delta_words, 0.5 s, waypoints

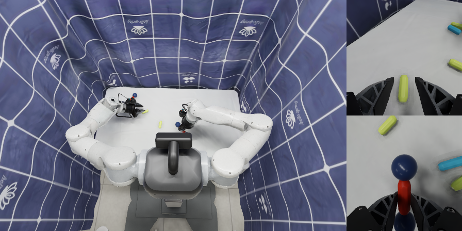R 58 1151 502, -30 95 -5, 70 26 67, 18. L -218 1169 671, 68 66 30, 43 -4 -90, 34. Camera 1230, 0 88 47, 100 0 0

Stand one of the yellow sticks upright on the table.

R right 52 down 40 near 68 tipaway 5 ccw 16 tipright 18 close 13 L left 7 down 12 near 1 tipaway 2 cw 2 tipleft 1 close 1
